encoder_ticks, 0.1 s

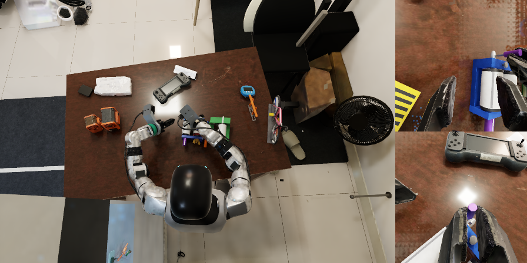R joints -66 -13 45 28 40 33 -3, 411 59 90, 67 54 -50, 67 -74 9, 8. L joints -46 41 4 25 -80 72 8, 375 143 81, 56 -56 -61, -8 -77 63, 49. Camera 1 -12 1078, 31 2 -95, 1 -100 -1
1295,1905,2554,2366,2505,2422,2018,8,1521,2518,2099,2327,1137,2863,2136,49

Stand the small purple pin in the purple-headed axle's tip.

1310,1896,2554,2355,2505,2413,2017,0,1521,2518,2099,2327,1137,2863,2136,49
